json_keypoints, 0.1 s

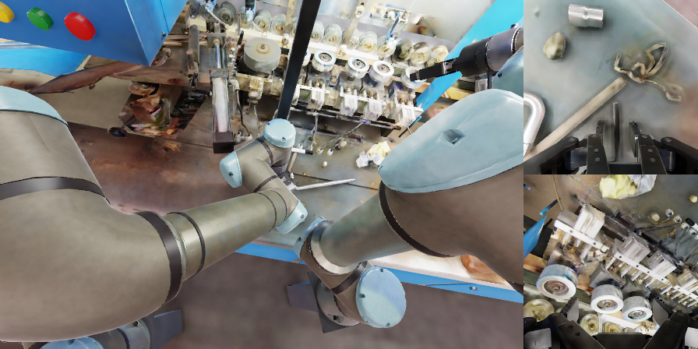R 521 -606 342, 57 13 -81, -23 97 0, 87. L 359 -160 17, -8 -3 -100, -32 95 0, 32. Camera 70 1 768, 42 -18 -89, -19 -98 10
{"right": {"points": [452.6, -621.9, 439.7, 533.0, -658.1, 342.2, 508.7, -553.5, 342.5]}, "left": {"points": [368.6, -156.4, 136.9, 351.2, -135.2, 17.2, 367.6, -184.0, 17.3]}}

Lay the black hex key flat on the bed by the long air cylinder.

{"right": {"points": [452.7, -621.9, 439.7, 533.1, -658.1, 342.2, 508.8, -553.5, 342.5]}, "left": {"points": [368.7, -156.7, 134.8, 351.2, -135.1, 15.2, 367.7, -184.3, 15.2]}}
